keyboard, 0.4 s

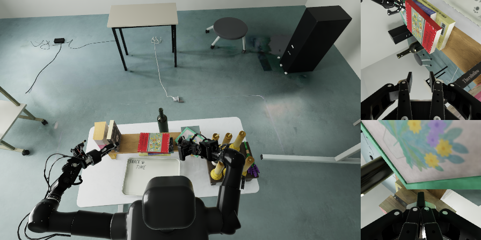R -19 1214 568, -54 71 45, 15 61 -78, 0. L -370 1060 490, 61 41 68, -56 83 -1, 38. Camera 1383, 0 85 53, 100 0 0

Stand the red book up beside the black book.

L> d34 f57 w11 i3 l25
